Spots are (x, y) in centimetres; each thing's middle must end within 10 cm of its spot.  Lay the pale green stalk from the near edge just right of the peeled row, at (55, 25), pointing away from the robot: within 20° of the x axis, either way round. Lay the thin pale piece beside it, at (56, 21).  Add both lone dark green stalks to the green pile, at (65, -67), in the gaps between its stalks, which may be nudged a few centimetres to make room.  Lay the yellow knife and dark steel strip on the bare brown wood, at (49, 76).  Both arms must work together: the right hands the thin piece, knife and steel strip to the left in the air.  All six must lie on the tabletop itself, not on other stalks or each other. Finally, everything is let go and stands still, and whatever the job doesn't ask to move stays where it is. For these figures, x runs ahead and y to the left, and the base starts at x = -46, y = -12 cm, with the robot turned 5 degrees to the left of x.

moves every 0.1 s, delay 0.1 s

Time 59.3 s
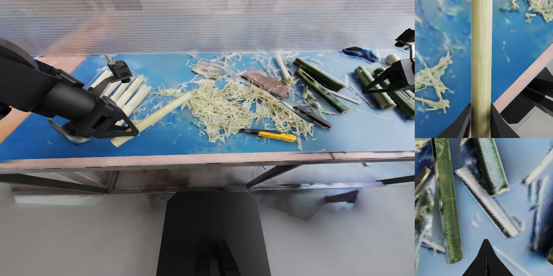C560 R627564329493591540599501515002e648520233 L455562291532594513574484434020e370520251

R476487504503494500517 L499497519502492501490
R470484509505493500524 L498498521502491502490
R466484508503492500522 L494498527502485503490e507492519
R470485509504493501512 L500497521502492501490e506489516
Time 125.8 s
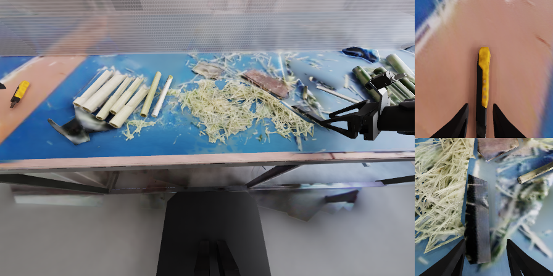C560 R593573308461572557581498559047e647506220 L322564339472575559591501541027e368518240

R493510496497498501500 L499476505504500501500
R492510496497498501500 L499479504504500501500
R492510496497498501500 L499481505505500501500
R492510496497498501500 L500484504504500501500
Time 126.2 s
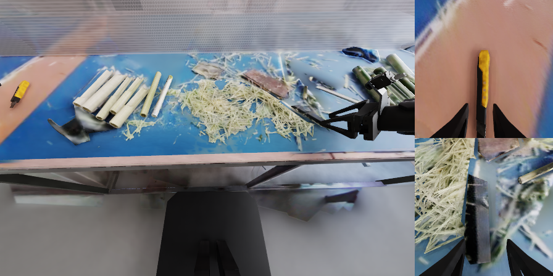C560 R593573308460572557580498559047e647506220 L322562339472575560591501541027e368517240

R493510496497498501500 L500485504504501501500
R493510496497498501500 L500485504504501501500
R493510496497498501500 L499486503503500501500
R493510496497498500500 L499488503
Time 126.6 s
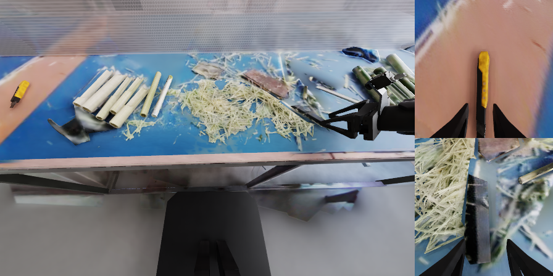C560 R593573308460572557580498560047e648506220 L322560339472575561591501541027e368517239

R493510496497498500500 L501494503
R493510496497498501500 L501497502
R493510496497498501500
R493510496497498501500
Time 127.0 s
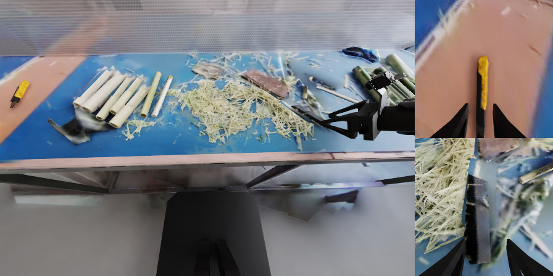C560 R593573308460572556580498560047e648506220 L322558340472573562591501541027e368517239

R493510496497498500500
R493510496497498500500
R493510496497498501500
R496502498499499500500
R500494500500500500500
R497493500499499500500
R494493501498498501500
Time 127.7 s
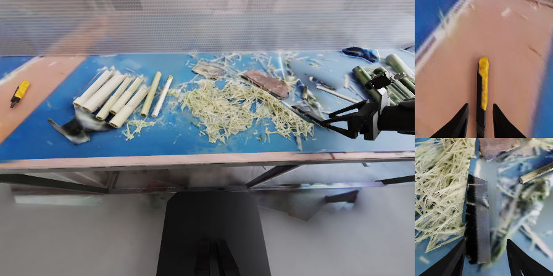C560 R593573308460573555580498560047e648506220 L322558340472573562591501541027e368517239

R490495502
R489495505
R489498505
R492500504
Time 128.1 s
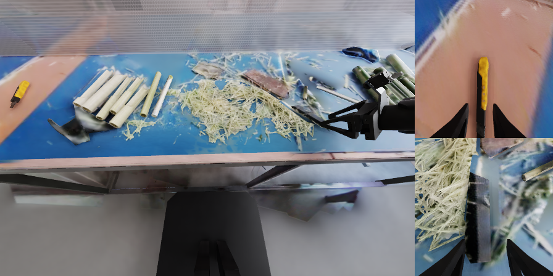C560 R593573308460575553580500560047e648506220 L322558340472573562591501541027e368517239

R493503502
R494505502
R495505501
R495508500
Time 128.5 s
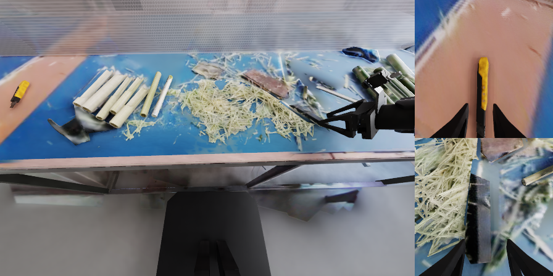C560 R592573309460573555580499560047e648506221 L322558340472573562591501541027e368517239

R495511499
R494510498
R494510497497499500500
R494510496497499500500
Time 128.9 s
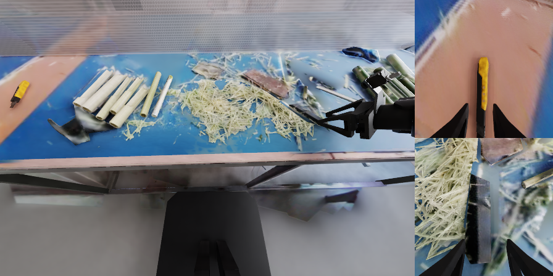C560 R591573309459572556580498560047e648507222 L322558340472573562591501541027e368517239

R493510496497498500500
R493510496497498500500
R493510496497498500500
R493510496497498500500
R493510496497498500500
R493510496497498500500
R493510496497498500500
R493510496497498500500
R493510496497498500500
R493510496497498500500
R494510496497498500500
R497499498499499500500
R500489500500500500500
R500484500
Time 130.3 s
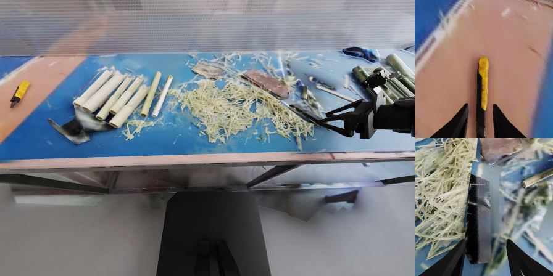C560 R591573309460573555580498560047e648507221 L322558340472573562591501541027e368517239

R500481503
R499483503502501500509
R497485504501501500509
R492489502501500501505
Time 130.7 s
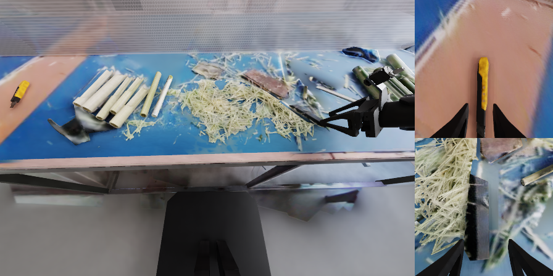C560 R592572308461576552581501559055e648506221 L322558340472573562591501541027e368517239

R490491503503499501500
R492492502503499501500
R494493503503499501500
R495493503
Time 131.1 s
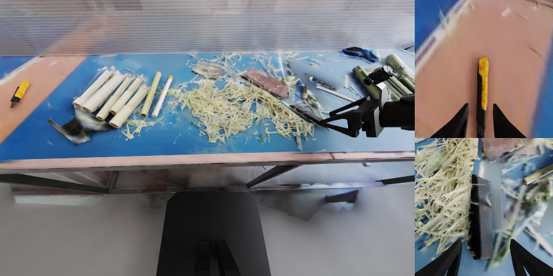C560 R591571308461576552581501558055e648506221 L322558340472573562591501541027e368517239

R495494503
R495494503
R495494503
R496494503
R497495503
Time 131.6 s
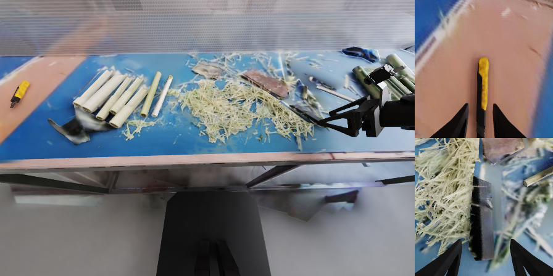C560 R591570308461575553581501559055e648506221 L322558340472573562591501541027e368517239

R498497502
hold
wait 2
R497502498
R494504496
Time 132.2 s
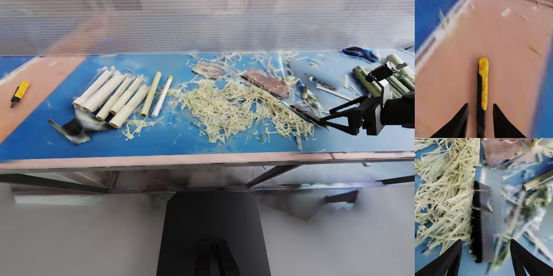C560 R590569308461574554581500559056e648507221 L322558340472573562591501541027e368517239

R495507495
R497510496
R501513498
R501516496
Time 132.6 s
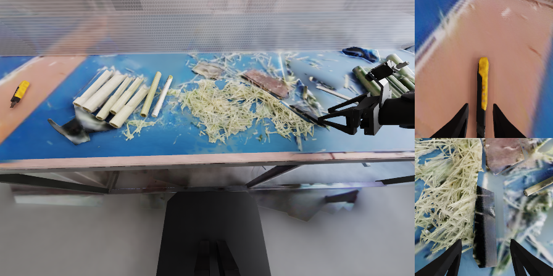C560 R588569309460573556581499559056e648507221 L322558340472573562591501541027e368517239

R502515496497500499500
R502515496497501499500
R502515497
R502515495497500500500
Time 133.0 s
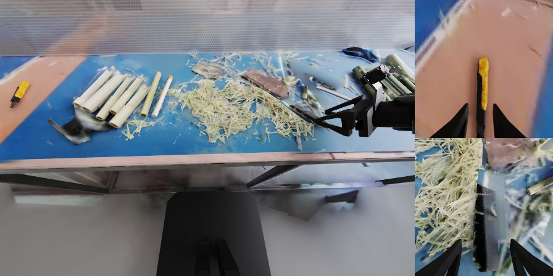C560 R588571309460573556581498559055e648507222 L322558340472573562591501541027e368517239

R503515496
R503516496
R502515495497500499500
R503512496497500499500
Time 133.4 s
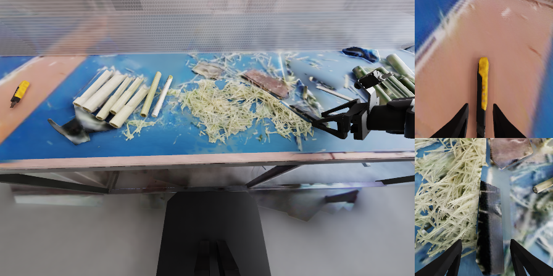C560 R587573308459572556580499560056e648508223 L322558340472573562591501541027e368517239

R504509497
R504509497
R504509497
R504509497
R504507498
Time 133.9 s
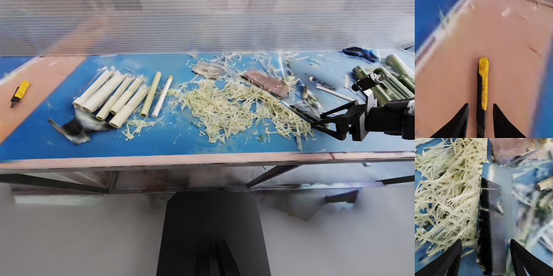C560 R587574308459573555580499560056e648508224 L322558340472573562591501541027e368517239

R502504499
R501503499
hold
hold
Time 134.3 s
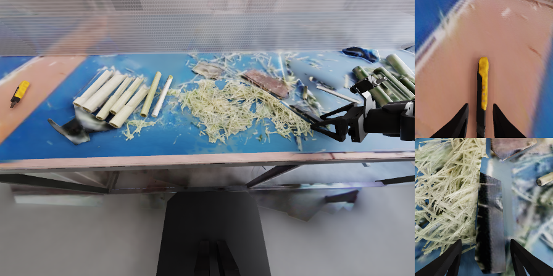C560 R588576307460574554580500560056e648508224 L322558340472573562591501541027e368517239

hold
R502500501 L515499497500506500500
R503501502 L530497494500512500500
R505500504 L530498492500511500500
